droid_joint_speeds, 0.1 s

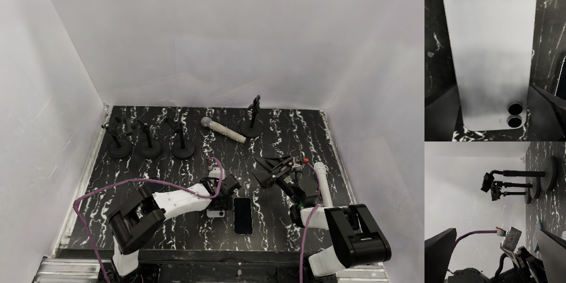R joints 8 91 20 72 -28 92, 347 -141 176, 80 60 0, -1 1 -100, 90. L joints -54 109 69 -33 -19 -52, 249 10 23, 43 -5 -90, 0 -100 5, 71. Camera -82 36 943, 57 -1 -82, 1 -100 2

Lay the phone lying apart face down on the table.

[0.00, 0.00, 0.00, 0.00, 0.00, 0.00, 0.00, 0.00, -0.01, -0.01, 0.04, -0.01, 0.02, 0.67]
